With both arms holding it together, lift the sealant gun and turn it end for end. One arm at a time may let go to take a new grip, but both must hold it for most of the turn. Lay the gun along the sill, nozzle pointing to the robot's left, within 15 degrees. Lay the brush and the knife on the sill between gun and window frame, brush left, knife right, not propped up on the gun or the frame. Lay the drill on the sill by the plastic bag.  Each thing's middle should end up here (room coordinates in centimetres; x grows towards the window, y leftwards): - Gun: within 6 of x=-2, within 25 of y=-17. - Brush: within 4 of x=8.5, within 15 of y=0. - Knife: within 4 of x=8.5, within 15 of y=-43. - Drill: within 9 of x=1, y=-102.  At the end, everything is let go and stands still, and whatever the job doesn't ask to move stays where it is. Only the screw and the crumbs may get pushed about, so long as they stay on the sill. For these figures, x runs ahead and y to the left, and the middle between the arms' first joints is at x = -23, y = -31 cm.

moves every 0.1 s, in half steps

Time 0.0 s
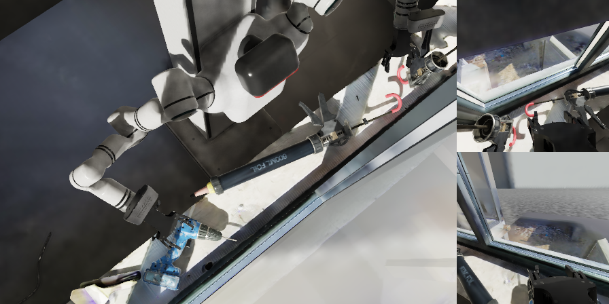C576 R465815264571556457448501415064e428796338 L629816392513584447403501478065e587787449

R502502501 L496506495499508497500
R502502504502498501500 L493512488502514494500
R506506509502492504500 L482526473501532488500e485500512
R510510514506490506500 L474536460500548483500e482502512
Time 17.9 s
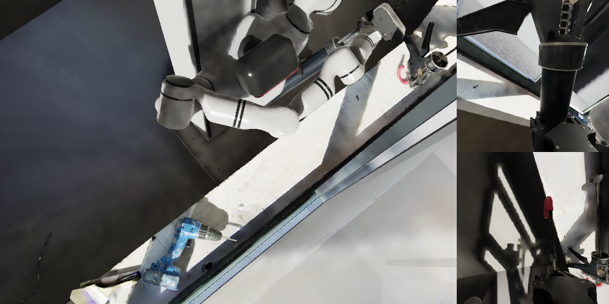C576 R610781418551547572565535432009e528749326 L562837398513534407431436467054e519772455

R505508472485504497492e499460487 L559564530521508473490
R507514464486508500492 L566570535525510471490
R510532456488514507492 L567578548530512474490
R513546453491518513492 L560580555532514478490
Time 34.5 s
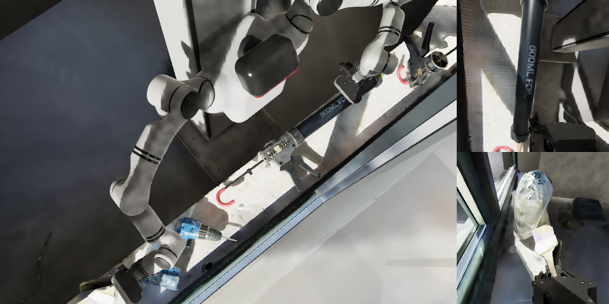C576 R412856232445579474440484578018e435756287 L601850401501595531434477572063e616765426

R554440534517468490490
R570424543521460487490
R583418549523456487490
R582418553524456490490e475420526
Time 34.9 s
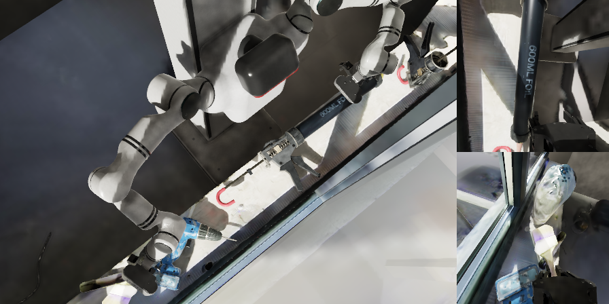C576 R429842241461588473418480553018e429740290 L601850401501595531434477572063e616765426

R590426556524454490490e483434525
R591434562526454491490
R594442568526452491490
R603448565523450491490
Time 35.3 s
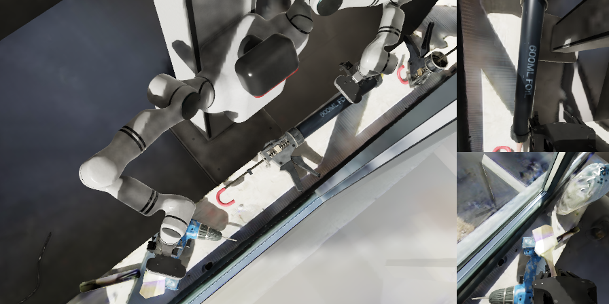C576 R448830254476595479404479518018e427729293 L601850401501595531434477572063e616765426

R603460572523448491490
R605468576522446489490
R602474581524444490490e512512486
R600476584527444492490e523530472
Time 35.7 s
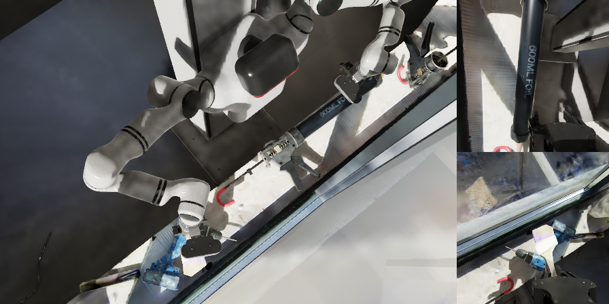C576 R469823270489599489404486476018e431727291 L601850401501595531434477572063e616765426

R601486593528444495490
R606488593526444494490
R609492593520442492490
R607498592517444492490
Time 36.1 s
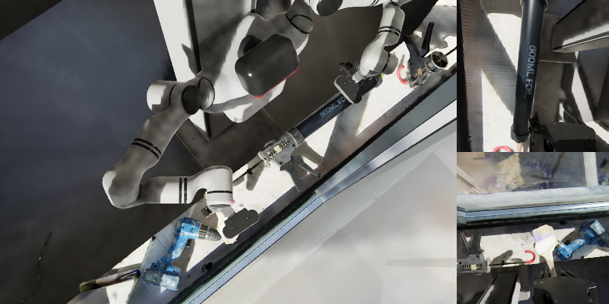C576 R489821287495600501420497440018e443734283 L601850401501595531434477572063e616765426

R607506592513442492490e598556458
R610508591511442491490e610558466
R610512591508442488490
R609514588503442488490
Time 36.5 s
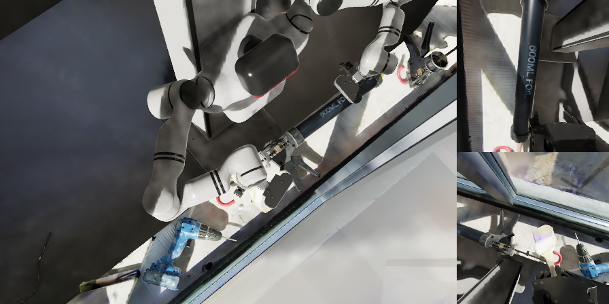C576 R511823304500600506449505414018e464744278 L601850401501595531434477572063e616765426

R610518587498442484490
R612520588498442482490
R610524584498442477490e601550525
R611528582498444477490e588556531
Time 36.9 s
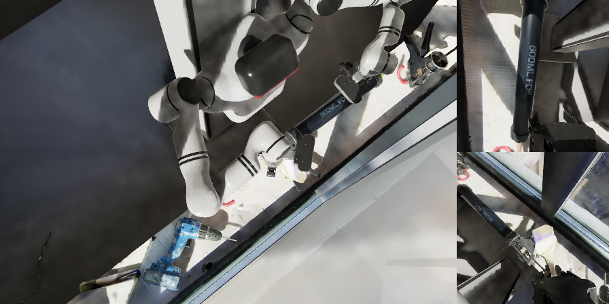C576 R533828319511599506488507401018e485751280 L601850401501595531434477572063e616765426

R609534581500448476490
R610538580502450472490
R610546570501454469490
R612552563502458468490
